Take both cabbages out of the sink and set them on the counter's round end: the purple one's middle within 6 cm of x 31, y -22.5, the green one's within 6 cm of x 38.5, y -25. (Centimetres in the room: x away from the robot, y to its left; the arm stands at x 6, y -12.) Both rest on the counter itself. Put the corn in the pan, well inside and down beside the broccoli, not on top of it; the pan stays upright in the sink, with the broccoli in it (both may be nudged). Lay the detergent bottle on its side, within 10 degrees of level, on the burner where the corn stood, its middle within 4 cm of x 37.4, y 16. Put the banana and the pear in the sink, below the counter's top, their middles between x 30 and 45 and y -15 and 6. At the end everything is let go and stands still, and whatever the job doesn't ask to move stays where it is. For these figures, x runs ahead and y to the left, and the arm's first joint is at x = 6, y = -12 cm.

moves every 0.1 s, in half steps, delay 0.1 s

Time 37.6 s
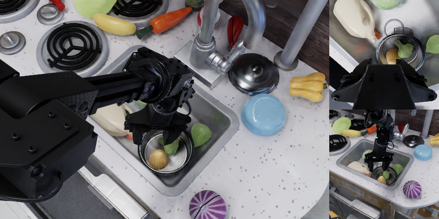C564 R493637306479597487403477488039

R485500516498460511500
R485502514498460511500
R486500511498460511500
R488502511498460511500
R488502511498460511500
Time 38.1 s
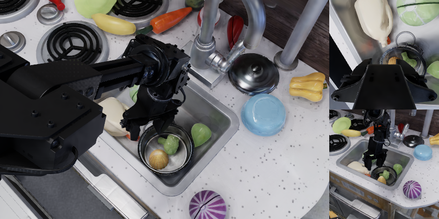C564 R490637309474594480416467457039

R488504509498460511500
R490502508498460511500
R489508506497472507500
R489512506498484502500
R488514503498490502500
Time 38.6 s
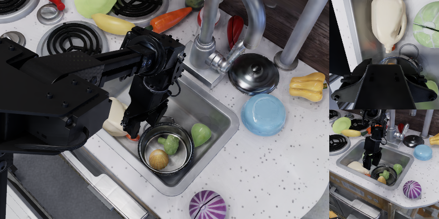C564 R488638311472592472434460436039

R491512504498490500500
R491512504498490500500
R491512506498490502500
R493508504500492500500
R497504503
